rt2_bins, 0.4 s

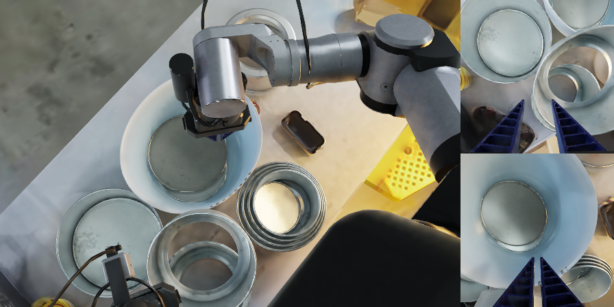R 371 -174 172, 3 4 -100, -61 -79 -5, 11. L 272 133 197, 27 -22 -94, -48 -88 7, 41. Camera 190 3 1087, 15 -18 -97, -76 -65 0

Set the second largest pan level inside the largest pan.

0 128 128 128 128 128 128 231 132 124 104 123 126 129 155
